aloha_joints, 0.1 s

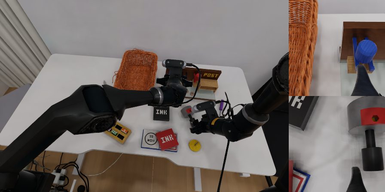R joints 6 121 -25 -17 -34 -4, 296 -237 65, 45 22 -86, 45 -89 0, 47. L joints -55 152 -119 74 45 -104, 468 -117 148, 83 -3 -56, -3 -100 0, 37. Camera -1 -35 681, 55 6 -83, 10 -99 0
[-0.963, 2.658, -2.083, 1.287, 0.793, -1.817, 0.37, 0.113, 2.107, -0.440, -0.304, -0.597, -0.069, 0.47]

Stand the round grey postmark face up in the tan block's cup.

[-0.963, 2.658, -2.083, 1.287, 0.793, -1.817, 0.37, 0.117, 2.107, -0.428, -0.289, -0.603, -0.067, 0.48]
